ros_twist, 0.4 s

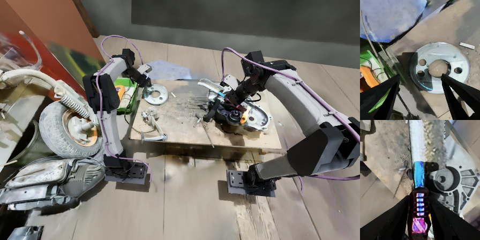R 323 -188 205, 25 29 -92, 75 -66 0, 38. L 533 300 87, 32 -26 -91, -57 -82 3, 79. Camera -81 -17 720, 48 9 -87, 9 -99 -5

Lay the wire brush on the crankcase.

right_twist: {linear: {x: 0.131, y: -0.219, z: -0.020}, angular: {x: 0.01, y: 0.00, z: 0.18}}
right_gripper: {position: 0.000}
left_twist: {linear: {x: -0.043, y: -0.148, z: -0.010}, angular: {x: 0.02, y: 0.09, z: 0.93}}
left_gripper: {position: 0.055}
